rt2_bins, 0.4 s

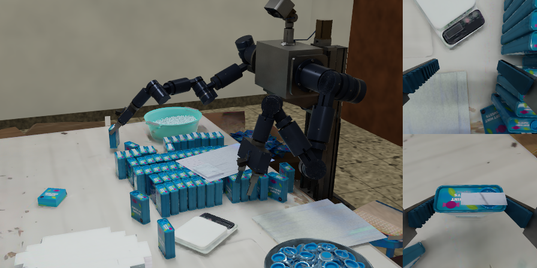R 720 -410 114, 61 -27 -74, -40 -92 0, 85. L 397 420 134, 30 0 -95, -2 -100 0, 91. Camera 1040 1739 864, -32 -88 -34, -94 34 0

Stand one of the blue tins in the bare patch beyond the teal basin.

0 132 125 112 128 128 128 60 128 128 128 128 128 128 2
